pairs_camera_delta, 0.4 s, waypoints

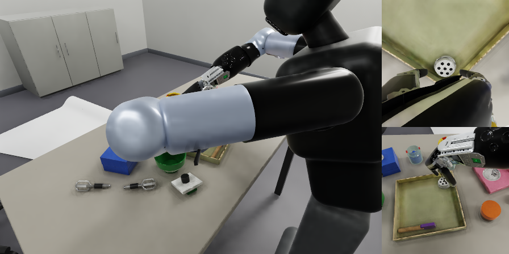R 9 -35 866, 0 83 56, -97 13 -18, 56, tips 1 8 146, -9 80 135, -10 40 76, -28 43 76, -45 48 72. L -116 40 689, -81 34 47, 23 -54 81, 35, tips -21 15 141, -11 65 128, 0 49 79, 16 48 69, 34 54 70. Camera 496, 0 -83 -56

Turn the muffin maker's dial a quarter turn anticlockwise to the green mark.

R: position x=+0 y=+0 z=+0 rotation rx=-0.2 ry=-0.2 rz=+0.0 grip=+6 thumb thumb_x=+0 thumb_y=+1 thumb_z=+0 index index_x=+0 index_y=+0 index_z=+0 ring ring_x=+0 ring_y=+0 ring_z=+0 | L: position x=-43 y=-30 z=+14 rotation rx=-8.0 ry=+18.8 rz=-28.1 grip=+20 thumb thumb_x=+0 thumb_y=-8 thumb_z=+1 index index_x=+0 index_y=+4 index_z=+2
